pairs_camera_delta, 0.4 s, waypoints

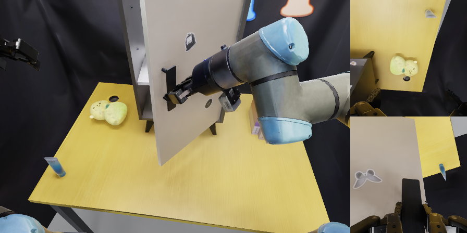R -5 -62 585, -60 18 78, -57 58 -58, 31. L -407 -135 582, 2 26 97, -100 -3 3, 88. Camera 896, -1 -69 -73

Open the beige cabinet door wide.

R: position x=+22 y=+13 z=-10 rotation rx=-0.1 ry=-4.8 rz=-4.3 grip=-31
